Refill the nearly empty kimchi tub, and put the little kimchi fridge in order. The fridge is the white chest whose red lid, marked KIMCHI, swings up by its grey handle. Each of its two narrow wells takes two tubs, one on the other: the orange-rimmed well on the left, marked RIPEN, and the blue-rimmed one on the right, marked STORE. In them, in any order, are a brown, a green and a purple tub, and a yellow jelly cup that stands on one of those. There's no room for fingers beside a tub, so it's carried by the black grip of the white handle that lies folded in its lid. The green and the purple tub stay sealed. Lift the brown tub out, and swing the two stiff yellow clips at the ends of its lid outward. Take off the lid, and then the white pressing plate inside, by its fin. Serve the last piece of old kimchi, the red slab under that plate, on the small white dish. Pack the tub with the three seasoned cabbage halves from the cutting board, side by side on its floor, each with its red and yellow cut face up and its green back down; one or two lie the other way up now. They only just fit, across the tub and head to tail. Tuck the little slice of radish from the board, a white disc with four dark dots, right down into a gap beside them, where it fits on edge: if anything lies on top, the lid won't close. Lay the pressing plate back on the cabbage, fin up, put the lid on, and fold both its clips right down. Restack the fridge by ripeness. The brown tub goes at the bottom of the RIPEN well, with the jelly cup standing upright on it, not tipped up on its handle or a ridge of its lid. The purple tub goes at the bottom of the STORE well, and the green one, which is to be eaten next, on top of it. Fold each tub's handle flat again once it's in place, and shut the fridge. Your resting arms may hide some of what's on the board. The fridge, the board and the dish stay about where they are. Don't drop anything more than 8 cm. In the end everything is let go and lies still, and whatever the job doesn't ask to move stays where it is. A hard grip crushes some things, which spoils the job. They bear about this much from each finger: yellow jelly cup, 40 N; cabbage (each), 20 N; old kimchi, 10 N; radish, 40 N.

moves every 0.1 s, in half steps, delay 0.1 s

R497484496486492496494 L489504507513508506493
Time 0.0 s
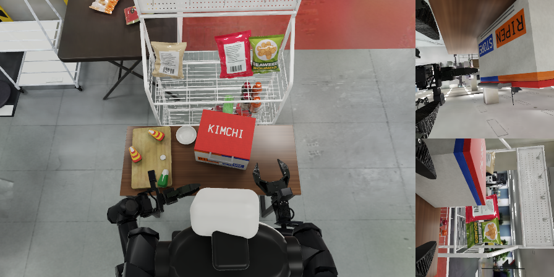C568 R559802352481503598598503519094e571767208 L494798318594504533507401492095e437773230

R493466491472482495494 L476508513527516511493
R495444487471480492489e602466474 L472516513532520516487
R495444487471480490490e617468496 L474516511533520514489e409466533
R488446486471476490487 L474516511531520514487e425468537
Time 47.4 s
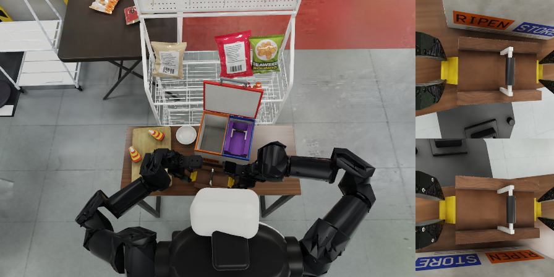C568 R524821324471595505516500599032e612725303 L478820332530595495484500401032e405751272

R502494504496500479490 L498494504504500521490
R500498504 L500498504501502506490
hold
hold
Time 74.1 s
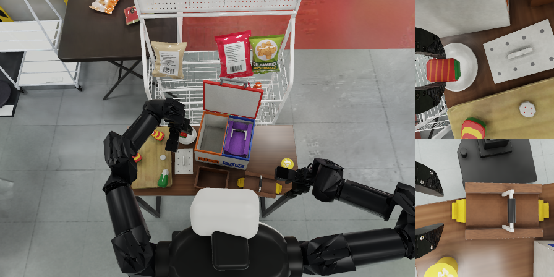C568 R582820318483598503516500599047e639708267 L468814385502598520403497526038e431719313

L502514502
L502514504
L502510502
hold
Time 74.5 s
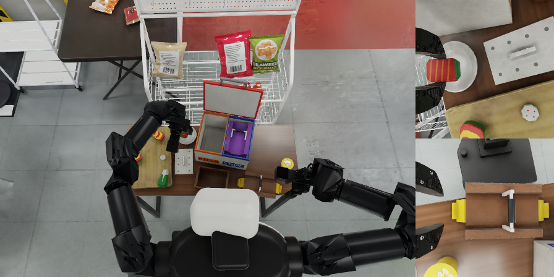C568 R582820318483598503516500599047e639708267 L468816386502598520403497525038e432720313

hold
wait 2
L506514501
L508524503
L508526501
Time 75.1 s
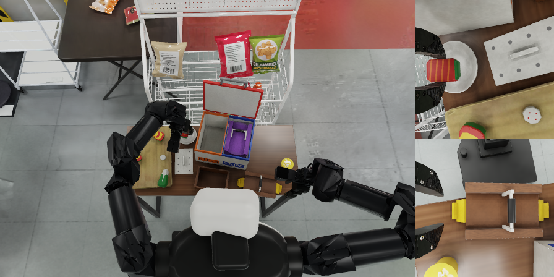C568 R582820318483598503516500599047e639708267 L469818386502598521403497525038e433721313

L506520501
L504510500
L502510500
L500512500
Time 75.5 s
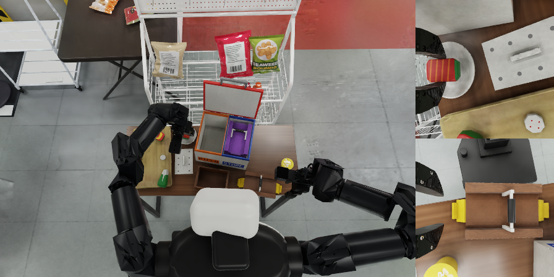C568 R582820318483598503516500599047e639708267 L470822387502598520403497525038e436722314

L500516498
L500516500
L500514500
L500508500500500500514
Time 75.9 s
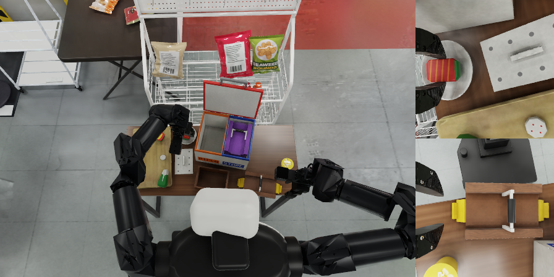C568 R582820318483598503516500599047e639708267 L470824387502598520403497525038e437723314

L498504498500500500514
L498502498500500500511
L500500500500500500505
hold
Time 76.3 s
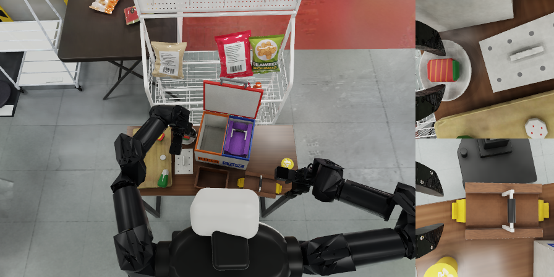C568 R582820318483598503516500599047e639708267 L470825387502598520403497525051e437723313

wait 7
L494464499500496500500
L490430499500492500500
L473438505502476498500
L461468503500464498500
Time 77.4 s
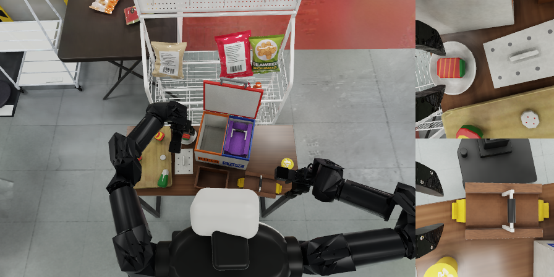C568 R582820318483598503516500599047e639708267 L469817386500598521402496520051e433722313

L452492496498460496500
L456496497500462496500
L454498495498462498500
L456500495498460498500
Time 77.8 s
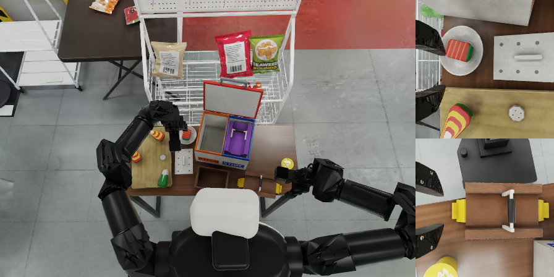C568 R582820318483598503516500599047e639708267 L459814387496598520400497491051e424724309

L456498497500460498505
L454498495498460498500
L454498496498460498500
L456498497500462498500
